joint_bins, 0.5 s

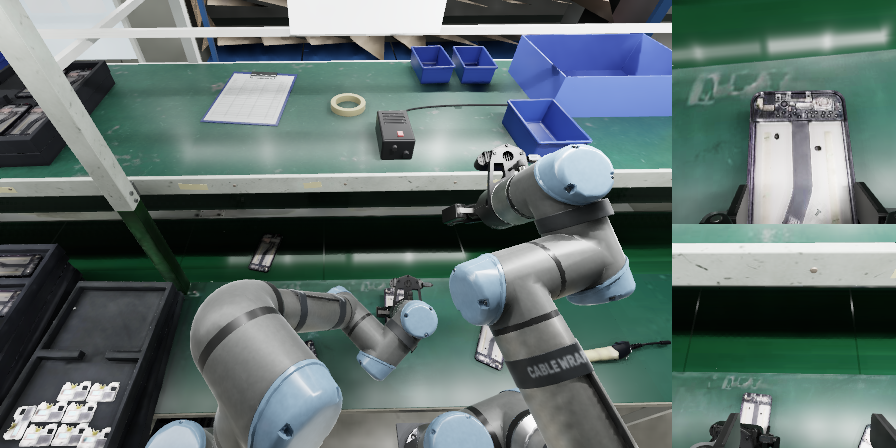R joints -72 -52 -111 -77 82 15, 371 -328 446, 52 3 -85, 1 -100 -2, 88. L joints -140 -117 -115 -16 111 -42, 367 -229 46, 49 -4 -87, -8 -100 -1, 74. Camera -99 -36 975, 66 -1 -75, -2 -100 0

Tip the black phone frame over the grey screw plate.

128 128 128 128 128 128 255 154 159 91 112 143 76 180
